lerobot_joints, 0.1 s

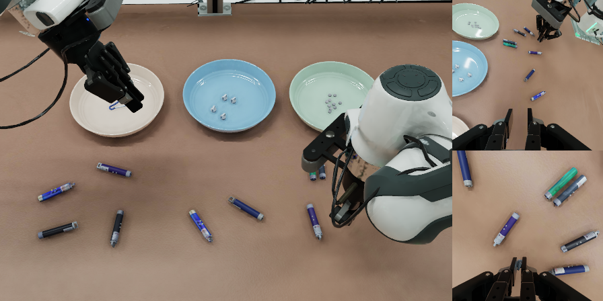R joints 25 15 11 -140 -5 154 -5, 384 -232 51, -1 1 -100, 72 -70 -1, 11. L joints 20 33 -50 -105 -18 126 68, 520 137 213, -27 -58 -77, -94 0 34, 25. Camera -8 -2 854, 55 -1 -83, -1 -100 1
{"right_j1.pos": 25.2, "right_j2.pos": 14.8, "right_j3.pos": 10.7, "right_j4.pos": -139.7, "right_j5.pos": -5.0, "right_j6.pos": 154.0, "right_j7.pos": -5.4, "right_grip.pos": 12, "left_j1.pos": 19.5, "left_j2.pos": 32.7, "left_j3.pos": -50.0, "left_j4.pos": -105.0, "left_j5.pos": -17.5, "left_j6.pos": 125.7, "left_j7.pos": 68.3, "left_grip.pos": 28}

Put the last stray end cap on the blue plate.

{"right_j1.pos": 24.3, "right_j2.pos": 12.7, "right_j3.pos": 11.6, "right_j4.pos": -133.9, "right_j5.pos": -3.7, "right_j6.pos": 148.7, "right_j7.pos": -8.8, "right_grip.pos": 0, "left_j1.pos": 19.5, "left_j2.pos": 32.7, "left_j3.pos": -50.0, "left_j4.pos": -105.0, "left_j5.pos": -17.5, "left_j6.pos": 125.7, "left_j7.pos": 68.3, "left_grip.pos": 29}
